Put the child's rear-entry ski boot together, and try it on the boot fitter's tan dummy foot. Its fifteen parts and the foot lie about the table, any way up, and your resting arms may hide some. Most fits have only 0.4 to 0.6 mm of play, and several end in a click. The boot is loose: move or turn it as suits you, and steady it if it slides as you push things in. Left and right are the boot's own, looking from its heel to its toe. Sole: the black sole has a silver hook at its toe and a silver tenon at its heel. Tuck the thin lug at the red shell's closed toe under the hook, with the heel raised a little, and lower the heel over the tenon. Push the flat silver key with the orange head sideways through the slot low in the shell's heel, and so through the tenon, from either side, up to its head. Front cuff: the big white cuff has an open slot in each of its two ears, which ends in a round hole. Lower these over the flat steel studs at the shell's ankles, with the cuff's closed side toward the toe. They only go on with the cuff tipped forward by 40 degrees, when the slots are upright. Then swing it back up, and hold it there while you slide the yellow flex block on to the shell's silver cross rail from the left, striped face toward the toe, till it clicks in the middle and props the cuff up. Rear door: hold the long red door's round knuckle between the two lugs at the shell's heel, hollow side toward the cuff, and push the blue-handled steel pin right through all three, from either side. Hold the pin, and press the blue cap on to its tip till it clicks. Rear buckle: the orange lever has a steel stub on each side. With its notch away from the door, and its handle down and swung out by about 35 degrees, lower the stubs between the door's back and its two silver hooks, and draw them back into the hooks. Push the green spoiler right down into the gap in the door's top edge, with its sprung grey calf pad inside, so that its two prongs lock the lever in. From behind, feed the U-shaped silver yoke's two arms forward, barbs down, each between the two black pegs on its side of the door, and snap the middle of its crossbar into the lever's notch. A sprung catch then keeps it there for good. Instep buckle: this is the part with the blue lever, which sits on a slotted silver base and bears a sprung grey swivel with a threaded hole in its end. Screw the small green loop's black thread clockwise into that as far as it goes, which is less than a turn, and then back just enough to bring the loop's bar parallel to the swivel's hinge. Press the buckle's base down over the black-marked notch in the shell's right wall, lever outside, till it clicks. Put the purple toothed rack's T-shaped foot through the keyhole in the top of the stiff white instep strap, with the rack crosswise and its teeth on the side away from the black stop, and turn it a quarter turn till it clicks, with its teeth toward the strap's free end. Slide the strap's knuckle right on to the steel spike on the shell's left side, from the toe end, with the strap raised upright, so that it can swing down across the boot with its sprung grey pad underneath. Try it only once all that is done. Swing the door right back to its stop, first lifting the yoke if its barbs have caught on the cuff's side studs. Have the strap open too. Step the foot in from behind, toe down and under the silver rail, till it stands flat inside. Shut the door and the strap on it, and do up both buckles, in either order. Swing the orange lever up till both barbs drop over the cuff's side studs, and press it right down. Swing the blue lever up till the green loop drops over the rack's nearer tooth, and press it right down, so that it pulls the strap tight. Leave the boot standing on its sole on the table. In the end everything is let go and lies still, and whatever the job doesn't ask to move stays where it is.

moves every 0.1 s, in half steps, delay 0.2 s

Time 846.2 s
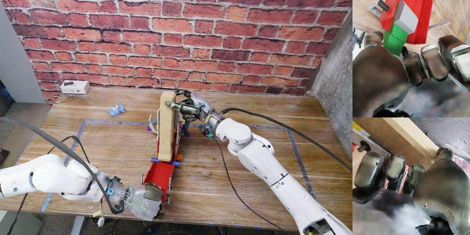C547 R495645404402500518483469406050e590647282 L480691327509585551599500483047e371604284

R500514496510500499490
R500518498510500497490
R500520498508500497490
R500518498
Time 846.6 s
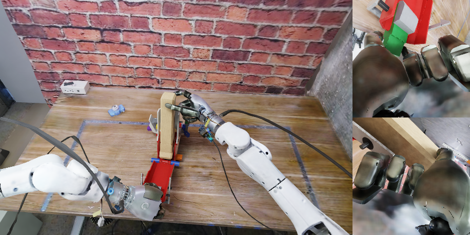C547 R495647404402501518483478404050e589648281 L480691327509585551599500483047e371604284

R500516500
R500516502502500500490
R500518502
R500516500
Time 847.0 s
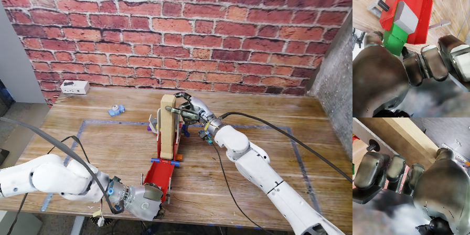C547 R495650404402501518482480404050e588649280 L480691327509585551599500483047e371604284

R500510500
R500504500
R500504500
R500504498
